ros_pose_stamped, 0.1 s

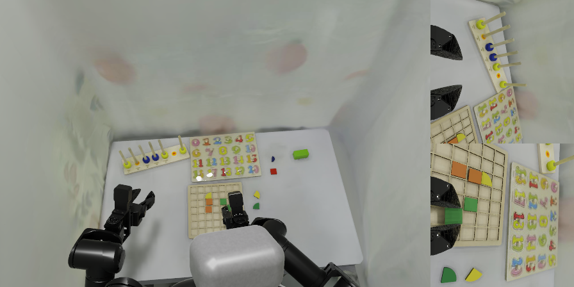R 423 -13 46, 63 13 -76, 19 -98 0, 23. L 422 304 188, 78 -14 -61, -18 -98 0, 39. Camera 3 19 1287, 50 3 -87, 3 -100 -1
right_pose: {position: {x: 0.4235, y: -0.0126, z: 0.0455}, orientation: {x: -0.934, y: -0.091, z: -0.343, w: 0.035}}
right_gripper: {position: 0.0234}
left_pose: {position: {x: 0.4219, y: 0.3042, z: 0.1883}, orientation: {x: 0.895, y: -0.079, z: 0.438, w: 0.039}}
left_gripper: {position: 0.0392}

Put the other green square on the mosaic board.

right_pose: {position: {x: 0.4257, y: 0.0189, z: 0.0329}, orientation: {x: -0.939, y: -0.048, z: -0.339, w: 0.022}}
right_gripper: {position: 0.0123}
left_pose: {position: {x: 0.4219, y: 0.3042, z: 0.1883}, orientation: {x: 0.895, y: -0.079, z: 0.438, w: 0.038}}
left_gripper: {position: 0.0395}
